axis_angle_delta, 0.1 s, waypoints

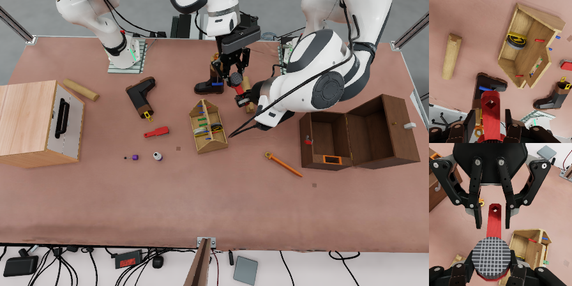R 401 98 366, 42 23 -88, 52 -85 3, 48. L 451 131 350, -49 -32 -81, 52 -85 3, 42. Camera 836 32 936, -32 -1 -95, -2 100 0

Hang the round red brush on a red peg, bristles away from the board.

right position: 0.0 0.0 0.0; rotation: 0.35 0.76 -0.55 0.3; gripper: 0.9
left position: 0.1 -0.1 -0.1; rotation: 0.16 0.95 0.27 0.9; gripper: 0.2
